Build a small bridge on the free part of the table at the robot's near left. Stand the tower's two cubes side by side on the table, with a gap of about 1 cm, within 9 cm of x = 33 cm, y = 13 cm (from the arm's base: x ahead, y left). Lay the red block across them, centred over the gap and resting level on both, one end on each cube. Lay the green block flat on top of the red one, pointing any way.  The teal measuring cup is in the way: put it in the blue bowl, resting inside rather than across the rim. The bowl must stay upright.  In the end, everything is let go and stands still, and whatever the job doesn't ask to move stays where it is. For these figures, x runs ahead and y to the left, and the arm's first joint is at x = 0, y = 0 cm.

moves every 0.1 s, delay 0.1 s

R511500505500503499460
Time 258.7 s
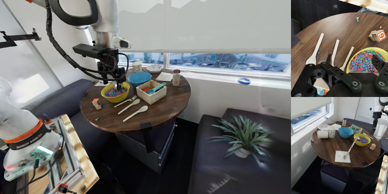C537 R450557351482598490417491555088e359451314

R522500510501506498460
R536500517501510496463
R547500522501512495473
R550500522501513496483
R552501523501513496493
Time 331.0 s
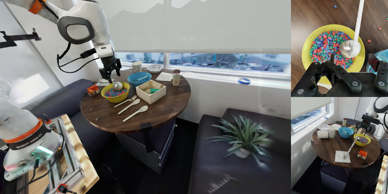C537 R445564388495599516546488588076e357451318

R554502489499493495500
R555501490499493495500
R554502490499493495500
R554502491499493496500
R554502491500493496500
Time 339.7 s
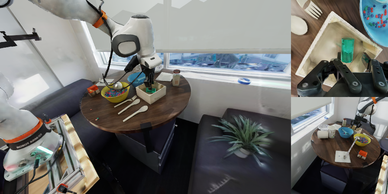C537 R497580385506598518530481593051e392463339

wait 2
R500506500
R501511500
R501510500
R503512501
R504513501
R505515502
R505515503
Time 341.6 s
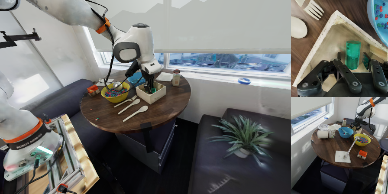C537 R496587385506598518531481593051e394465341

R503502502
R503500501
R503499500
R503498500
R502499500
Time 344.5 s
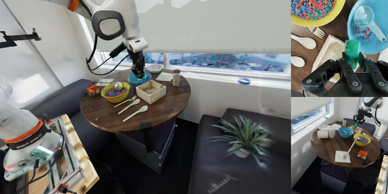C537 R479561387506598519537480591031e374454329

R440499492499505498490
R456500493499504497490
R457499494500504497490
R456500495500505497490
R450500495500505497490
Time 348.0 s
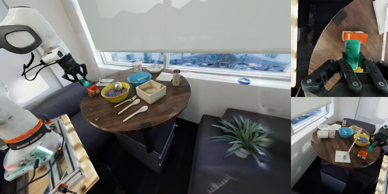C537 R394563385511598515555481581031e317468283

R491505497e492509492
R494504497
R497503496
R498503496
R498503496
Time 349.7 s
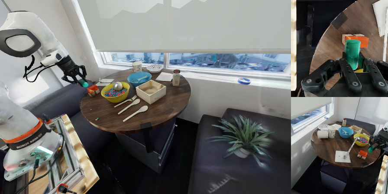C537 R393566388513598516557479580031e317467285

R510510526500501502490
R509511521
R509510516
R508510512
R507509511
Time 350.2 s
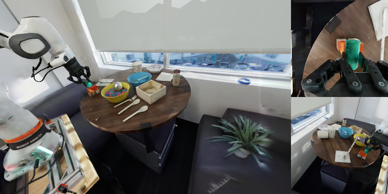C537 R394570393512598516558480579031e323461293

R507509510
R507509510e508491523
R507507509e506492520
R507505508
R508502507
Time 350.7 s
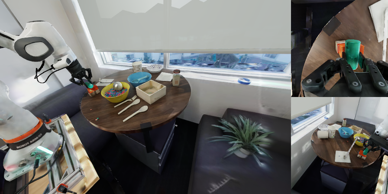C537 R394573394512598515559481579031e325459296

R507500507
R507499507
R507499507
R506500505
R504501504
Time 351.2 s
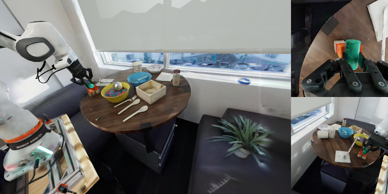C537 R395573395512598516559480579031e325458298

R502501502
hold
hold
hold
hold
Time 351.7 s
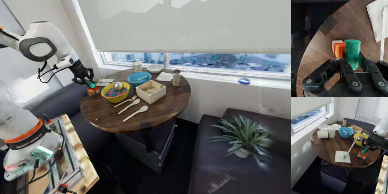C537 R396573396512598516558480579031e326457300

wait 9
R499501498
R499501498
R499501498
R499501498
hold
hold
hold
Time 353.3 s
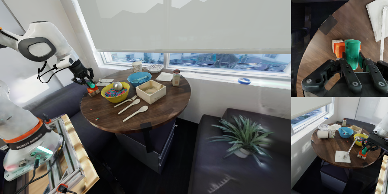C537 R396573396512598516558480579031e326458299

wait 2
R499500500499500500540
R499500500499500500540
R499500500499500500540
R500499500500500500540
R500490500500500500539
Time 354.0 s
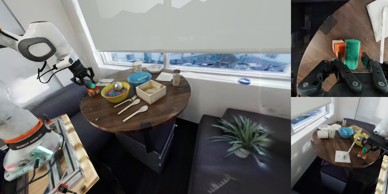C537 R396573396512598516558480579058e325458298

R500480500500500500530
R500463500500500500521
R502450500500500500512
R505442493
R508441485
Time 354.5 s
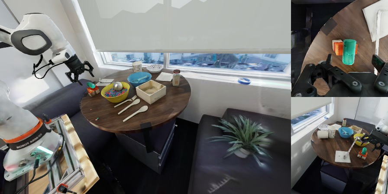C537 R394562396511598516558481579088e320462293

R510450478
R511460475e475522483
R510475480e482515491
R509486486
R508493492
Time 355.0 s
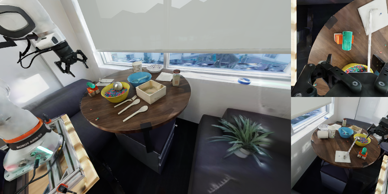C537 R395549390511598517558479579088e313469286

R507497496
R507499497
R508499497
R507499497
R505499499
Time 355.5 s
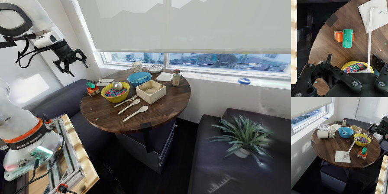C537 R396548389512598516558479579088e312470286

R503499501
R501499502
hold
hold
hold
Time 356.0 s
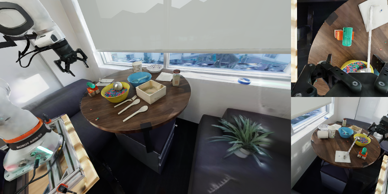C537 R397548389512598516557480579088e312469287

hold
hold
hold
hold
hold
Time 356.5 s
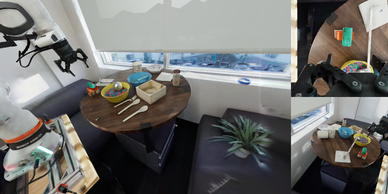C537 R397548389512598516557481579088e313468287

hold
hold
hold
hold
hold
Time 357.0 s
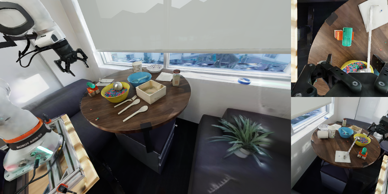C537 R397548389512598516557481579088e313468287

hold
hold
hold
hold
hold
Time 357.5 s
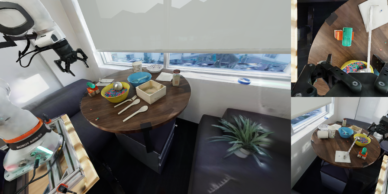C537 R397548389512598516557480579088e313468287

done
